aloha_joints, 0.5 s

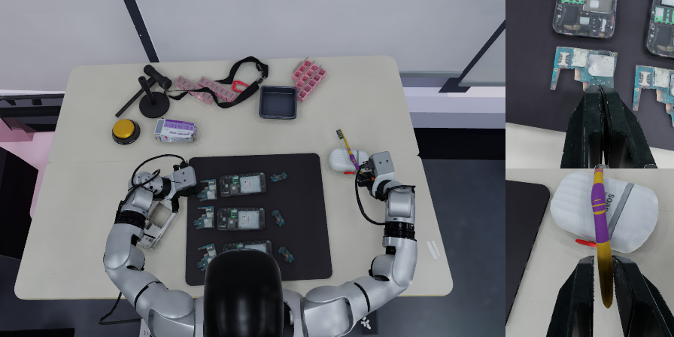R joints -34 -63 6 26 39 52 38, 347 -319 64, 65 25 -72, 23 -96 -13, 13. L joints -56 54 -48 33 -26 6 -69, 333 138 43, 10 -66 -75, -99 -16 1, 0. Camera -1 -19 989, 38 0 -92, -5 -100 -2
[-0.986, 0.947, -0.837, 0.570, -0.447, 0.108, -1.207, 0.00, -0.593, -1.097, 0.097, 0.462, 0.689, 0.899, 0.658, 0.16]

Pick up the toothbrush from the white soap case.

[-0.986, 0.947, -0.837, 0.570, -0.447, 0.108, -1.207, 0.00, -0.396, -0.995, 0.135, -0.209, 0.537, 1.086, -0.107, 0.00]
